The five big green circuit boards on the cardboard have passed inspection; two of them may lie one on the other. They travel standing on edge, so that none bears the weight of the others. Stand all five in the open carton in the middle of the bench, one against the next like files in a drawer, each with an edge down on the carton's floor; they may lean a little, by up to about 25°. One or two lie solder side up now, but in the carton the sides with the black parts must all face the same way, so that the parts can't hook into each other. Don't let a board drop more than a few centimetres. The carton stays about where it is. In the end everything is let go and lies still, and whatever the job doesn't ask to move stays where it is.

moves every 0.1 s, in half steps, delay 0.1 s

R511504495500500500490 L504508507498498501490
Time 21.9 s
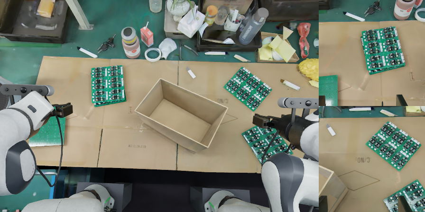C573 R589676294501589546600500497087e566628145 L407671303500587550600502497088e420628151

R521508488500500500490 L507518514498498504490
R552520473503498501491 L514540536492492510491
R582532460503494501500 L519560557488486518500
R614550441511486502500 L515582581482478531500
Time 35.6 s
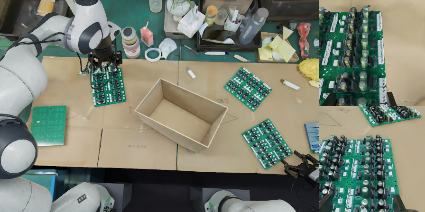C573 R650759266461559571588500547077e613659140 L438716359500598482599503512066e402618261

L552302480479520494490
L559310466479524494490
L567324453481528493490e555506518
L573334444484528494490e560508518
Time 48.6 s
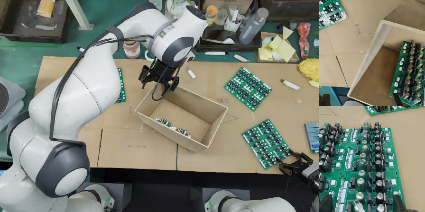C573 R650768269462559571588500547077e618663142 L485697326464589472593532481079e434615258

L330518577589480525500
L341532550586486517500
L354542529584490511500
L374554505580496502500
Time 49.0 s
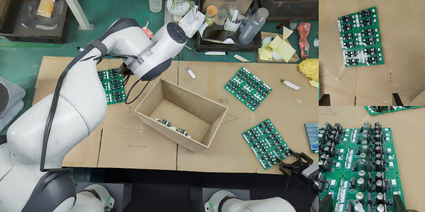C573 R650768269462559571588500548077e618663142 L464702342456589507590544508079e430606243

L390562489578500494500
L406568474572504486500
L420568466568506479500
L437560463557506477500
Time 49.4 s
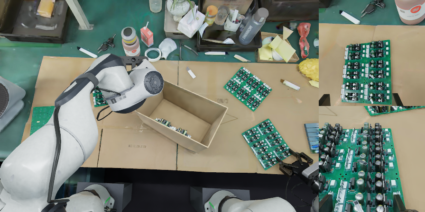C573 R650768269462559571588500548078e618664142 L451713344457582538590537522079e429602228

L451550465546506475500
L462538475534506475500
L471530485529504476500
L473532492523504477500
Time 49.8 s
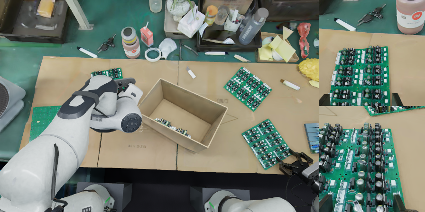C573 R650768269461559571588500548078e618664142 L443727338470573562595519524079e429601222

L477538494522506478500
L475562495514506478500
L469582497509506477500
L466598510502504482500
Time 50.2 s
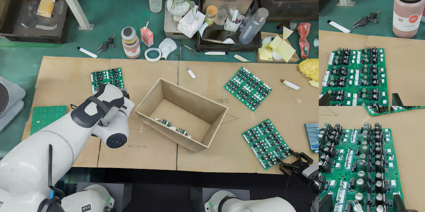C573 R650768269461559571588500548078e618664142 L440734335481567571598507520079e427601226

L463606524499500488500
L473600535498498494500
L484592542
L492574546
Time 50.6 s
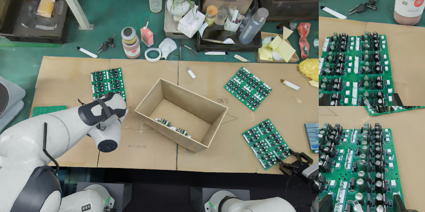C573 R650768269461559571588500548078e618664142 L436747333486568572598502518079e422603237

L492560546
L490540540
L487526535
L487512530
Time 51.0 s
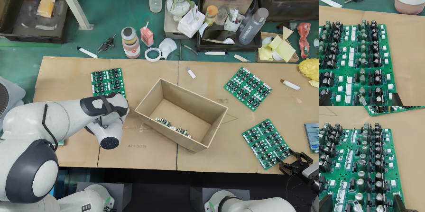C573 R650768269461559571588500548078e618664142 L436758336487569571598501518079e416609251

L487502528
L486496526
L485494524506496501500
L485494524
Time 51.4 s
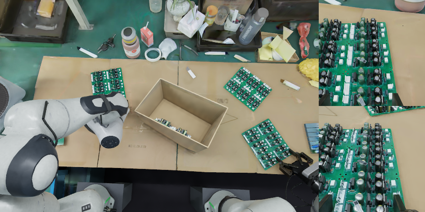C573 R650768269461559571588500548078e618664142 L436759337487570571598500518079e415610253

L486494522
L486496522
L486496522
L486496522
L486496522
L486496522
L489496519
L494500513
L503502508
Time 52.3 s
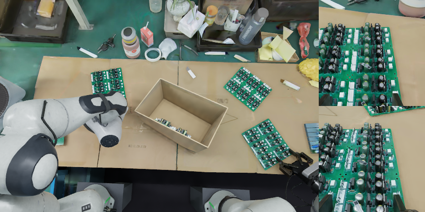C573 R650768269461559571588500548078e618664142 L434759339486568572598500519079e415610253

L507502503
L507502503
L507500503
L507500503
L507500503
L504500502
L504500502
L504500502
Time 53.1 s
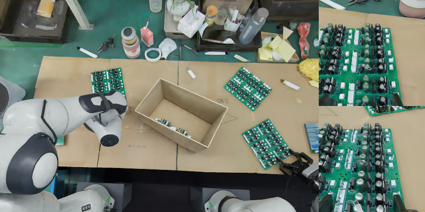C573 R650768269461559571588500548078e618664142 L434759339485568572598500520079e415611253

hold
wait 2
R500498500501502502460
R500498500501502502460
R500500500500502500460
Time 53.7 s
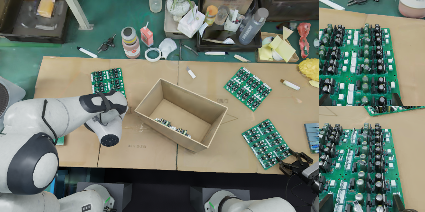C573 R650767269461559571588500548070e618664142 L434759340486568572598500519079e415611253

R499504498498502501460
R499504498498502501460
R499504498498502501460
R499504498
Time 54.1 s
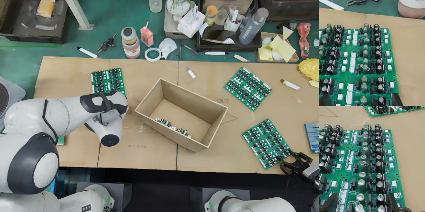C573 R650767269461559571588500548064e618663142 L434759340486568572598500519079e415611254

R499504498
R499504498
R499504498
R500496500494502499490
R500488500491502497490
R498468501482502491490
R498448504471502485490
R491422508456502477490
R481404508442502474490
R464402507431502469490
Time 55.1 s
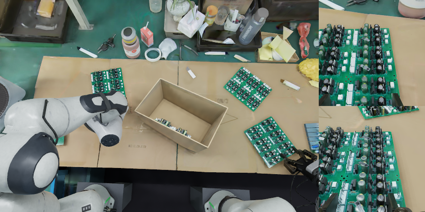C573 R653760273466565568588497547065e618657145 L434759340486568572598500519079e415611254

R453414505423500467490
R446430505419500465490
R444444506422502465490
R446456509423504467490
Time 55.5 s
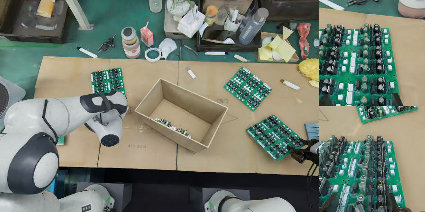C573 R651744279476583550588497548064e614632157 L434759340486568572598500519079e415611254

R447464511426506468490
R454456514430506470490
R459444518434506472490
R466412513439508476490
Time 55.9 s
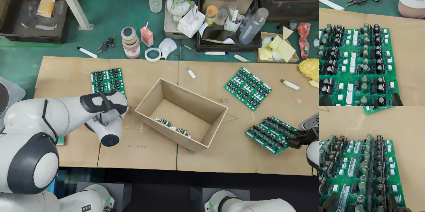C573 R643731285494598516587497549064e602611179 L434759340486568572598500519079e415611254

R468380514446510476490
R462356511451514480490
R451346509456518484490
R437348506458526487490
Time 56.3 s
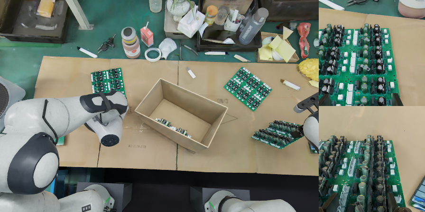C573 R640711287508599490588497547064e595606187 L434759340486568572598500519079e415611254

R423352508460532490490
R412358508460538493490
R403364514461542495490
R389372521462542497490
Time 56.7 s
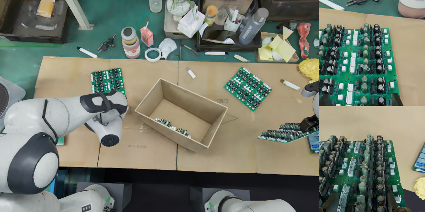C573 R632685285512596473595497532064e591604191 L434759340486568572598500519079e415611254

R377378528463544498490
R357394534467544500490
R342406540469544501490
R325428544475542502490
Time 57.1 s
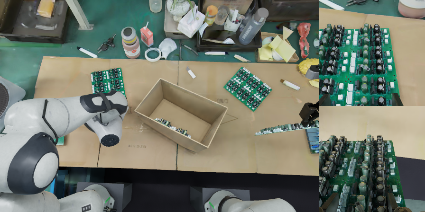C573 R620665284506592461599498512064e587602198 L434759340486568572598500519079e415611254

R315444546479542504490
R305466545483542504490
R302482545486542504490
R298498543486542504490
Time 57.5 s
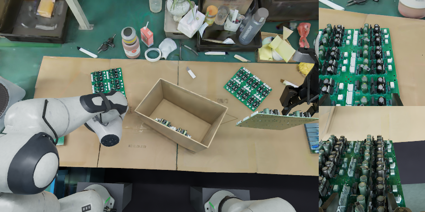C573 R597653288496589455599499489064e583600206 L434759340486568572598500519079e415611254

R296508539487542506490
R295516538487540506490
R294520540489536505490
R292526541491530504490e457498543
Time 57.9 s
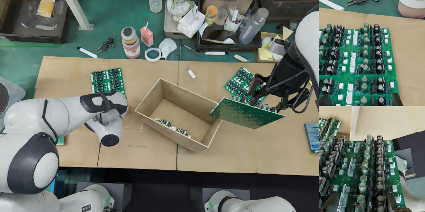C573 R571649291485589457595500468064e581600208 L434759340486568572598500519079e415611254

R290530541491526504490
R296538537489518505490
R306546537487514506490
R351570532487510506490
